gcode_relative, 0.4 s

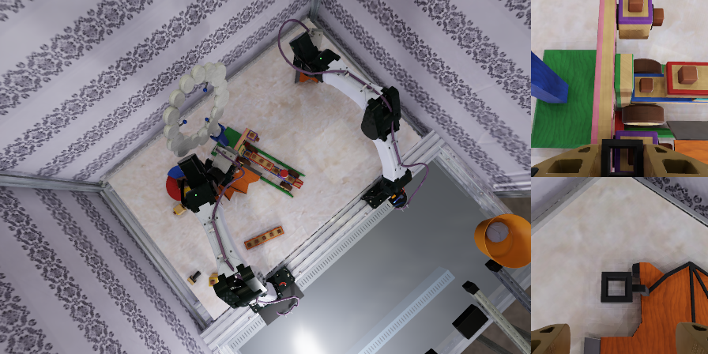R 595 -396 86, 47 -53 -71, -75 -66 0, 58. L 451 110 143, 23 -62 -75, -94 -34 -1, 23. Camera 259 98 950, 9 -6 -99, -65 -76 -1

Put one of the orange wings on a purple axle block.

T1 G91 G1 X0.0 Y-0.1 Z0.0 A0.0 B0.0 C0.0 S58.3
T2 G91 G1 X-0.5 Y-0.6 Z-0.5 A0.0 B0.0 C0.0 S0.0
